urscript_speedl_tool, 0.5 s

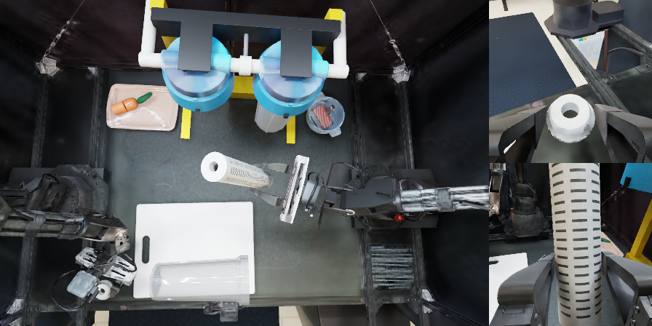R 55 608 54, -96 7 26, 26 -11 96, 48. L -345 783 -241, -34 51 -79, -92 0 39, 50. Camera 856, 5 99 14, 100 -5 0

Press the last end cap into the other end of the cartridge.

speedl(in_tool([0.000, 0.000, 0.000, 0.00, 0.00, 0.00]), a=5) # right
rq_move(132) # right
speedl(in_tool([0.073, -0.079, -0.077, 0.41, 0.18, -0.07]), a=5) # left
rq_move(116) # left
